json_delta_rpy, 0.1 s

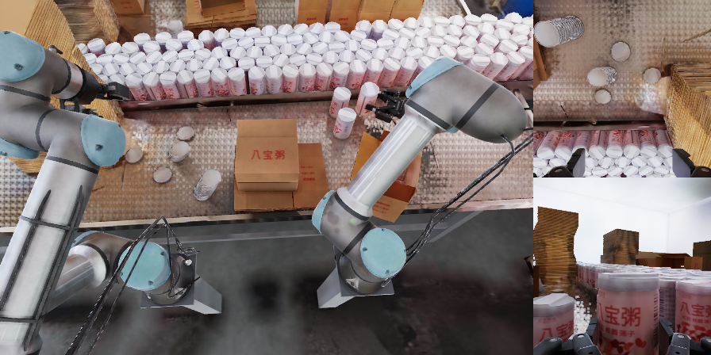R 602 -425 102, 43 90 -1, 90 -43 2, 64. L 371 373 423, 50 1 -87, 0 100 1, 88. Camera -190 -13 1020, 47 0 -88, -5 -100 -2

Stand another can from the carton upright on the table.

{"right": {"position": {"x": -0.1, "y": -0.1, "z": 0.4}, "grip": 0.27}}
